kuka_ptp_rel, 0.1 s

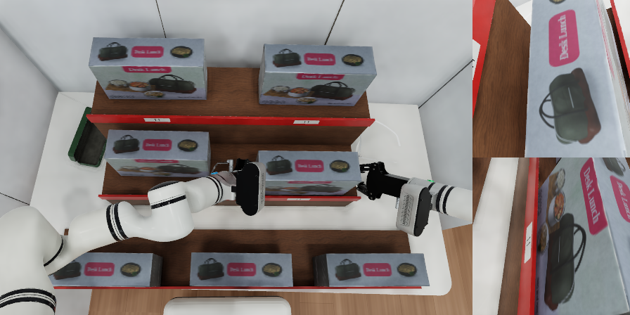R joints 14 66 -109 -67 -61 -56 -306, 405 -312 178, 45 55 -71, 84 0 53, 23. L joints -55 -100 130 93 138 59 199, 407 -50 179, 42 -46 -78, -88 1 -48, 24. Camera 161 13 955, 35 -3 -94, 0 -100 3

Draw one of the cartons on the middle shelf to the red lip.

R: PTP_REL {A1 0.00, A2 0.06, A3 0.04, A4 0.22, A5 0.18, A6 -0.18, A7 -0.02}
R: GRIP(23.5)
L: PTP_REL {A1 0.00, A2 -0.07, A3 -0.02, A4 0.00, A5 0.09, A6 0.10, A7 -0.12}
L: GRIP(23.4)
